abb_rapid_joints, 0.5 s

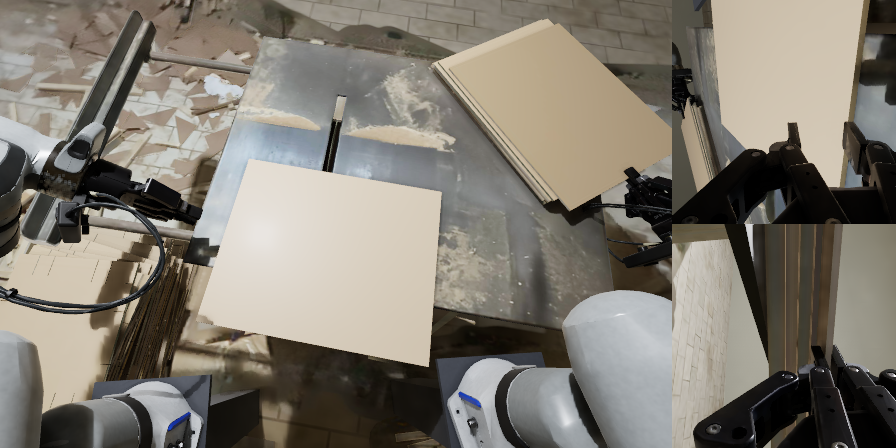R joints -79 51 9 -113 81 95 -72, 419 -677 43, 91 40 1, 0 -1 100, 6. L joints -81 -54 108 -148 6 129 27, 348 233 85, -20 -82 -54, 12 53 -84, 36. Camera 76 2 676, 38 -5 -92, -6 -100 3
T_ROB_R: MoveAbsJ [-79.3,50.7,9.5,-113.1,80.8,94.6,-71.6], vmax, fine, tool0;
T_ROB_R: g_MoveTo 6.4;
T_ROB_L: MoveAbsJ [-81.1,-54.0,108.5,-148.0,6.0,129.4,27.3], vmax, fine, tool0;
T_ROB_L: g_MoveTo 36.2;

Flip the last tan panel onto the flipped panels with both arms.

T_ROB_R: MoveAbsJ [-81.1,50.8,7.6,-112.4,78.1,92.5,-71.1], vmax, fine, tool0;
T_ROB_R: g_MoveTo 0.0;
T_ROB_L: g_MoveTo 36.6;
